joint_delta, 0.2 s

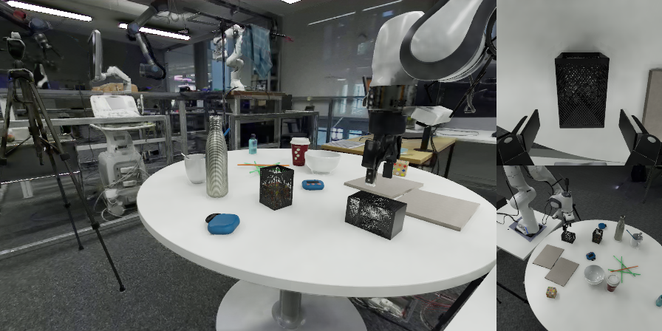R joints 6 -9 8 -160 4 151 4, 364 82 117, -1 0 -100, 13 -99 0, 87. Camera 71 625 300, 82 -51 -26, -53 -85 1

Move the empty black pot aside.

R497514496494497526490500
